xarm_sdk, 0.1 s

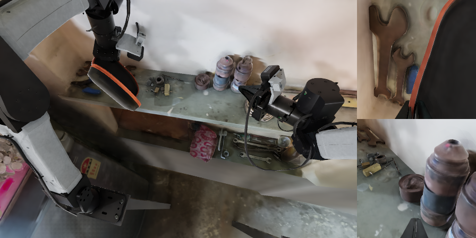R 388 -64 100, 51 84 -19, 85 -52 -1, 0. L 415 352 143, 12 32 -94, -97 -18 -18, 5. Camera 54 -3 554, 41 20 -89, 23 -97 -11
right.set_servo_cartesian([388.2, -63.7, 99.6, -177.8, -79.3, 56.6])
right.set_gripper_position(0)
left.set_servo_cartesian([415.2, 351.6, 142.5, -168.9, 16.9, -76.0])
left.set_gripper_position(46)

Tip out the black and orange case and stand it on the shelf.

right.set_servo_cartesian([388.2, -63.8, 99.3, -177.5, -79.3, 56.2])
left.set_servo_cartesian([436.6, 349.9, 159.4, -158.7, 29.2, -79.5])
left.set_gripper_position(0)
